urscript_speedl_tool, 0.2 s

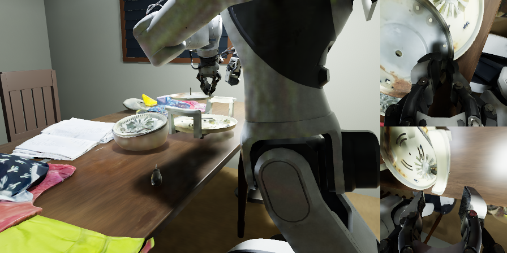R 187 140 1373, -35 91 -22, 51 38 78, 56. L 78 149 1116, 9 94 33, 97 -1 -25, 6. Camera 332, 0 25 97, 100 0 0

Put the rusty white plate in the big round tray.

speedl(in_tool([0.000, 0.000, 0.000, 0.00, 0.00, 0.00]), a=5) # right
rq_move(137) # right
speedl(in_tool([0.135, 0.079, 0.175, -0.09, 0.01, 0.12]), a=5) # left
rq_move(255) # left
